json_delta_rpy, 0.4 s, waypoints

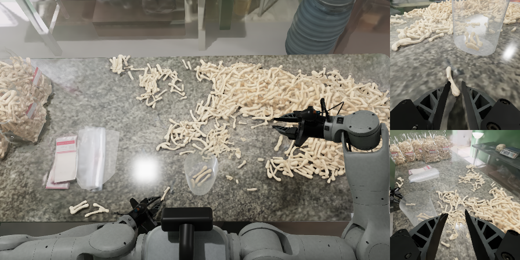R 398 -294 371, 38 75 -54, 89 -45 0, 32. L 216 137 34, 64 -59 -50, -68 -73 -1, 22. Camera -23 -37 1195, 44 2 -90, 0 -100 -2

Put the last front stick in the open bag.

{"right": {"position": {"x": 0.0, "y": 0.1, "z": -0.2}, "grip": 0.40}, "left": {"position": {"x": -0.2, "y": -4.0, "z": -9.9}, "rotation": {"roll": -0.5, "pitch": 0.1, "yaw": 8.1}, "grip": 0.26}}
